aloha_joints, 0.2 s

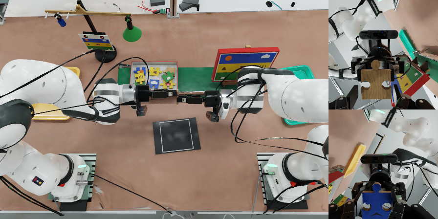R joints 100 16 -56 -151 138 96 83, 284 -12 242, 1 100 1, -48 0 88, 51. L joints -32 10 -9 -145 -129 106 -78, 306 2 255, 0 -100 0, 50 -1 -87, 62. Camera -39 29 1042, 32 3 -95, -1 -100 -3
[-0.562, 0.172, -0.158, -2.532, -2.253, 1.853, -1.363, 0.70, 1.748, 0.277, -0.978, -2.631, 2.414, 1.675, 1.456, 0.57]

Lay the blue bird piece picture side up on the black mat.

[-0.558, 0.161, -0.153, -2.541, -2.244, 1.858, -1.367, 0.69, 1.751, 0.281, -0.978, -2.625, 2.411, 1.680, 1.458, 0.12]
